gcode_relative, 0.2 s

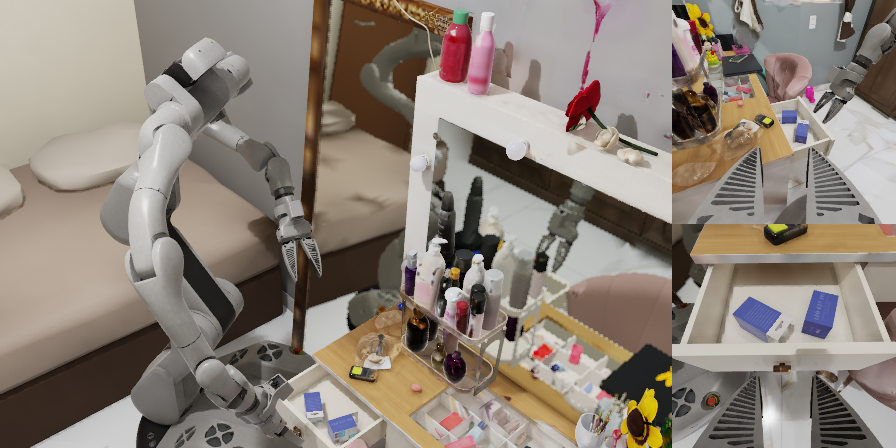R 373 -350 77, 25 43 -87, 87 -50 0, 66. L 278 15 306, 53 -63 -57, -76 -65 1, 61. Camera 904 -1463 1579, -28 78 -56, 94 34 0

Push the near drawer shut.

T1 G91 G1 X-0.2 Y0.0 Z0.0 A0.0 B0.0 C0.0 S66.5
T2 G91 G1 X0.0 Y0.0 Z0.0 A0.0 B0.0 C0.0 S62.2
